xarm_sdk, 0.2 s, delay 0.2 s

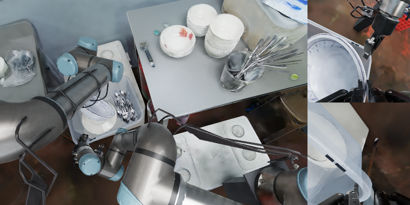R 474 300 -273, 57 32 -75, -73 62 -29, 25. L 603 202 -117, -37 43 -82, -29 79 54, 10. Camera 148 -4 756, 37 -13 -92, -32 -95 0
right.set_servo_cartesian([473.9, 300.2, -272.6, -159.0, 36.2, -117.5])
right.set_gripper_position(245)
left.set_servo_cartesian([602.7, 202.4, -116.9, 146.6, -9.8, -153.6])
left.set_gripper_position(97)

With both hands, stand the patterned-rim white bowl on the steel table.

right.set_servo_cartesian([474.0, 300.2, -272.6, -159.0, 36.2, -117.5])
right.set_gripper_position(1)
left.set_servo_cartesian([609.0, 205.5, -96.2, 168.3, -10.6, -171.5])
left.set_gripper_position(0)
